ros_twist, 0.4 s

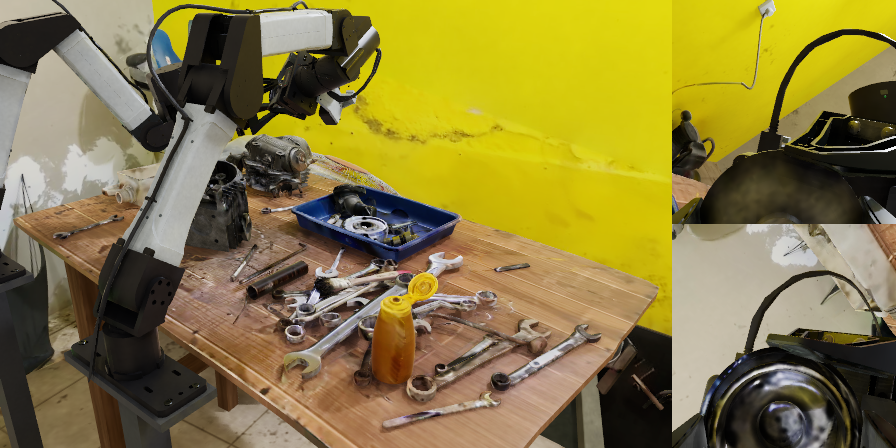R 476 -28 260, 10 92 -38, -64 -23 -73, 58. L 477 -16 256, 70 -68 23, -50 -22 84, 58. Camera -311 -797 463, 72 57 -39, 63 -78 1

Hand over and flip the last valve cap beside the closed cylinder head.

right_twist: {linear: {x: 0.014, y: -0.039, z: -0.008}, angular: {x: -0.06, y: -0.03, z: 0.00}}
right_gripper: {position: 0.072}
left_twist: {linear: {x: -0.010, y: 0.044, z: -0.010}, angular: {x: 0.10, y: 0.02, z: 0.04}}
left_gripper: {position: 0.046}
